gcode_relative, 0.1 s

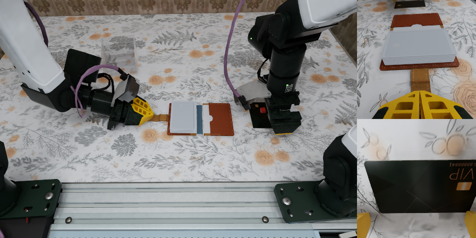R 215 -257 14, -1 -14 -99, 100 -2 -1, 93. L 217 52 13, -4 -93 -37, -100 5 -3, 0. Camera -161 -33 457, 63 2 -77, 0 -100 -2

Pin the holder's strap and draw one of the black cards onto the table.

T1 G91 G1 X-0.7 Y2.6 Z9.4 A0.3 B-0.2 C-2.2 S92.4
